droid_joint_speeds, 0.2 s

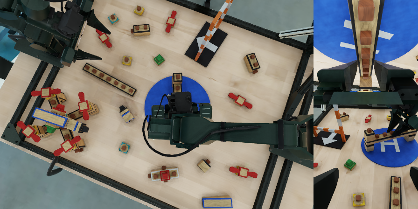R joints 8 26 24 -27 0 0, -26 -225 197, -9 87 -48, 99 11 0, 80. L joints 19 119 83 -49 32 82, 36 54 63, -48 -23 -85, 41 -91 1, 31. Camera 158 31 766, -14 -7 -99, -38 93 -1

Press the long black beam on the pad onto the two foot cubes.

[0.00, 0.00, 0.00, 0.00, 0.00, 0.00, 0.00, -0.01, 0.02, -0.05, 0.05, -0.01, -0.01, 0.75]
